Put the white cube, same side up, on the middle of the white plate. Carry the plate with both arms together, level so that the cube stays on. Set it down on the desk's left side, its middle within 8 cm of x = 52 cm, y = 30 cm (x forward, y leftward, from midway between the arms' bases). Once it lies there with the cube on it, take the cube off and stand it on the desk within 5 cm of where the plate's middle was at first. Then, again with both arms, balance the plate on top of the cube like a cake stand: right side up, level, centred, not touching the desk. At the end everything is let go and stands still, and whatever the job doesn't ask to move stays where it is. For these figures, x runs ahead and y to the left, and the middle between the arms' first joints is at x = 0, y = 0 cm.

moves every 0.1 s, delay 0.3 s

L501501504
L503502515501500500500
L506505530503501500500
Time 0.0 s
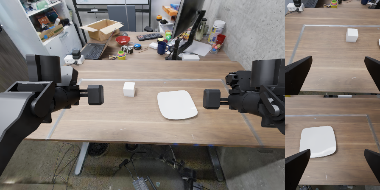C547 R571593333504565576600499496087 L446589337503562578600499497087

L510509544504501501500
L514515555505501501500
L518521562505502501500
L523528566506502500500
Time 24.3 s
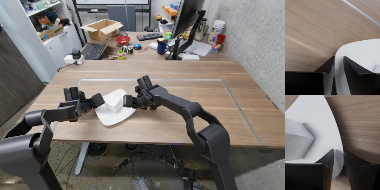C547 R486650369452578539588543520011 L430650374511565576589459522011

R487501500499497500490 L487500497500498500490
R487501501 L486500497
R487502501500498500490 L487501497500498500490
R486502500 L486501497
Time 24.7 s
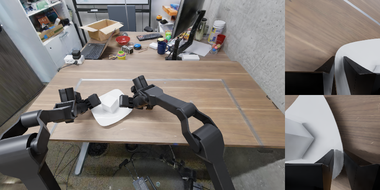C547 R481651369451578539587543523011 L424651373508565576588460525011

R487503500500498500490 L486503497500498500490
R487505500 L487503498501498500490
R490506501499498500490 L490506498
R492507500 L492508498500498500490
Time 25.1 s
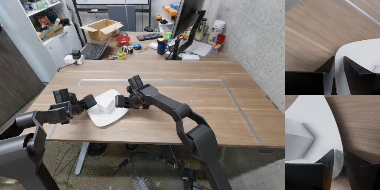C547 R475651369450578537586544526011 L418651371506565576587460527011

R496508500 L496507499
R498508499 L498506500
R499505500 L499505500
R500505500 L500504500
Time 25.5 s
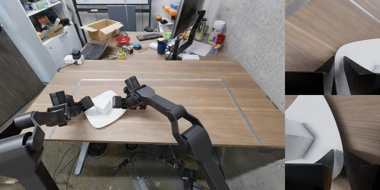C547 R471653369449578535586544527011 L415653370505564576587460529011

R501505499500500500523 L500504500500500500522
R500504498500500500523 L500503500500500500522
R501503499499500500520 L500502499499500500520
R502498501 L499499499
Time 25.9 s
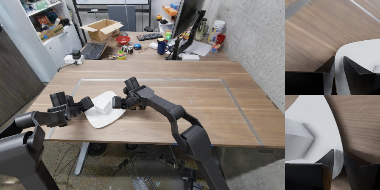C547 R471654370449578536586544527012 L414654371504564577587460529012

R505492502 L496492498
R507488502 L494486498
R506489501 L494485497
R505492502 L495486498
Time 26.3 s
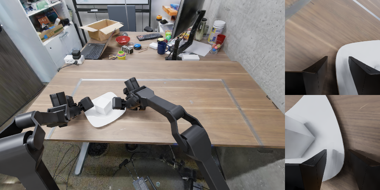C547 R471654369449578535586544528034 L413654370503564576587460530034

R503495501 L496488498
R503496501 L497489499
R502496501 L497490499
R502497501 L497492499
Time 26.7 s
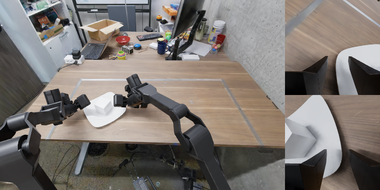C547 R473650370449578535586544527034 L411648369503564576587460530034

R502498500500500500540 L497494498
R501499500500500500540 L498494498
R502499500500500500538 L498494499
R502499501500500500517 L498494499
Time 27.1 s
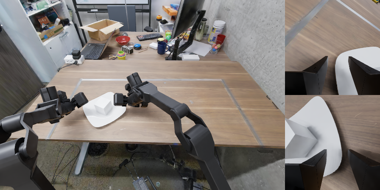C547 R474649370449578535586544528041 L409645369503564576587460530034

R501500500499500500505 L498495499
R501500500 L498496499
L499496500
R501500500 L499496500
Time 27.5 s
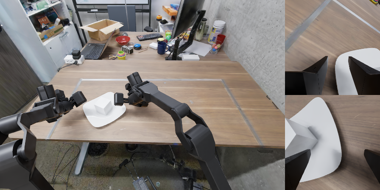C547 R474648370449578536585544528086 L408642368503564576587460530034

L499495500
L500496499
R501500500 L499497499
L498497499
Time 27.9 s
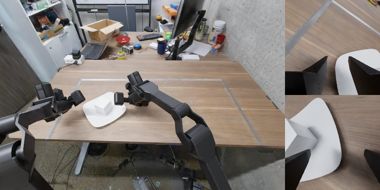C547 R474647370449578535585544528086 L407640368503564576587460530034

L499498500
L499497500
L500497499
L499496499
